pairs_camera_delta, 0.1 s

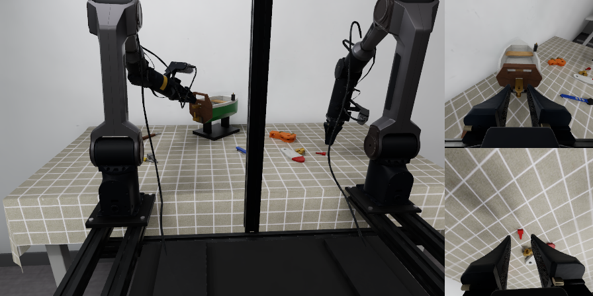R 350 -28 923, -8 91 41, -44 33 -83, 36. L -115 -172 1003, 58 23 78, 74 24 -62, 29. Camera 375, 0 -93 -37

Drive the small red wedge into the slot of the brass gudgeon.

R: position x=+1 y=+2 z=+0 rotation rx=-0.3 ry=+0.5 rz=+0.6 grip=+1 | L: position x=+0 y=+0 z=+0 rotation rx=-0.1 ry=-0.1 rz=+0.0 grip=-1
